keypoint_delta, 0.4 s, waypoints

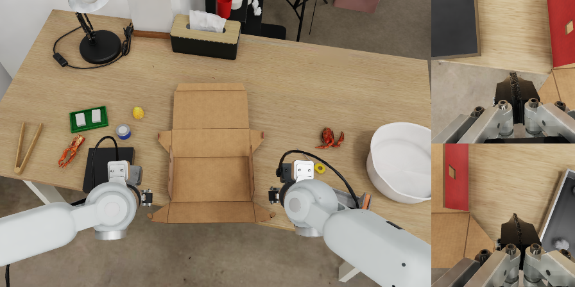R 173 962 376, 0 92 39, 100 0 0, 0. L -198 963 371, 0 92 40, 100 0 1, 0. Camera 1049, 0 88 48, 100 0 0

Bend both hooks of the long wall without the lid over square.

R502514468500500498500500499 L499513469499501498499501498
